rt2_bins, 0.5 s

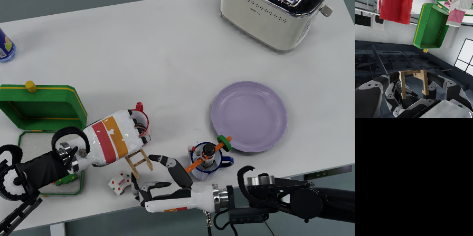R 358 46 167, 85 52 -5, -52 83 -21, 44, tips -7 98 205, -9 165 210, -16 119 145, -37 124 145, -55 128 144. L 398 65 200, 20 -13 -97, 32 -93 19, 38, tips -16 115 185, -12 181 186, 1 134 131, 21 141 129, 39 150 128. Camera 148 9 948, 37 -7 -93, -18 -98 0

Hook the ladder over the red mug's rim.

0 128 128 128 128 128 128 255 128 129 128 128 127 128 128 128 128 128 128 128 128 128 128 128 128 128 128 128 128 255 128 128 128 128 128 128 128 128 128 128 128 128 128 128 128
